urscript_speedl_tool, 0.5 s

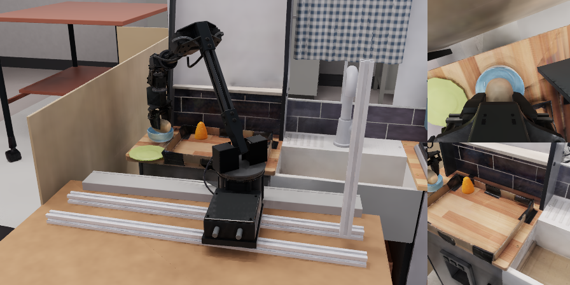R -145 431 1183, -1 100 1, 51 0 86, 35. Camera 483, 0 38 92, 100 0 0

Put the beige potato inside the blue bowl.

speedl(in_tool([0.003, 0.002, 0.011, 0.00, 0.00, 0.00]), a=5)
rq_move(148)
